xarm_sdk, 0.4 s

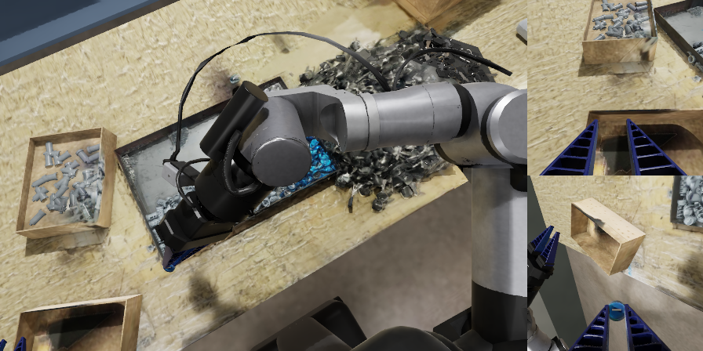R 329 115 198, -8 76 -65, -7 -65 -75, 17. L 349 411 141, 77 -31 -56, -39 -92 -1, 30. Camera 235 3 757, 25 -15 -96, -50 -87 1
right.set_servo_cartesian([329.0, 114.9, 198.0, -130.7, 6.0, 0.8])
right.set_gripper_position(137)
left.set_servo_cartesian([348.9, 410.6, 141.3, -178.5, -55.8, -24.2])
left.set_gripper_position(243)

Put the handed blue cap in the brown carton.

right.set_servo_cartesian([328.4, 115.5, 197.6, -130.5, 6.0, 0.9])
right.set_gripper_position(0)
left.set_servo_cartesian([351.0, 401.1, 140.2, -181.6, -56.4, -23.1])
